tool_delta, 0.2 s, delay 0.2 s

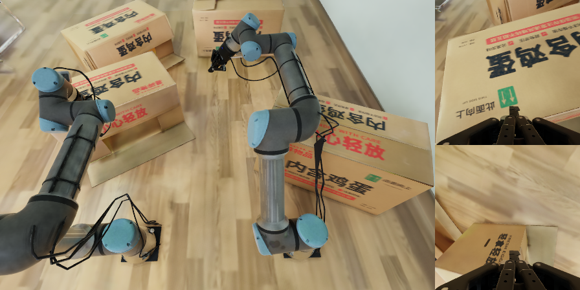R -49 717 943, -59 81 5, 33 30 -90, 0. L -610 689 677, -27 85 46, 95 14 29, 0. Camera 1060, -2 83 56, 100 2 0

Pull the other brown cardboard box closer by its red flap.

R500500500500500500499 L645563561496494489501
